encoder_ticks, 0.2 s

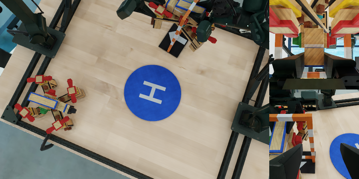R joints 35 94 83 -30 34 26, -163 -32 284, 13 83 -54, 99 -16 -1, 49. L joints -41 90 59 0 -29 -15, -241 74 223, -16 -88 -44, 98 -18 0, 31. Camera 158 31 766, -14 -7 -99, -38 93 -1
2444,3120,2996,1708,2439,2348,49,1581,3068,2719,2053,1724,1872,31

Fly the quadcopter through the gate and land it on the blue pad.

2511,3254,3109,1711,2503,2395,50,1580,3067,2718,2057,1724,1873,21
